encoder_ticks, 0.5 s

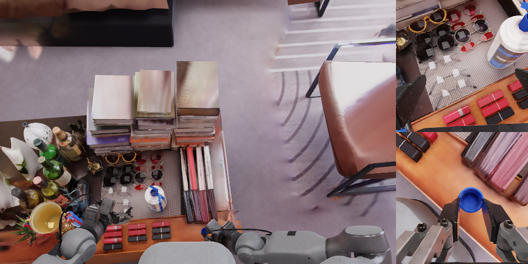R joints -20 35 -78 113 68 -13 27, 255 -54 69, 29 43 -85, 70 -71 -12, 28. L joints 107 -27 -33 -128 -60 28 -19, 333 280 199, 57 -16 -81, -27 -96 0, 100. Camera 40 -12 1480, 42 -1 -91, 0 -100 1
1815,2451,1159,3336,2822,1904,2358,28,3268,1745,1678,592,1360,2371,1833,100

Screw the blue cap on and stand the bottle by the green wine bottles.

1854,2366,1251,3309,2978,1897,2067,0,3308,1751,1734,643,1493,2116,1990,78
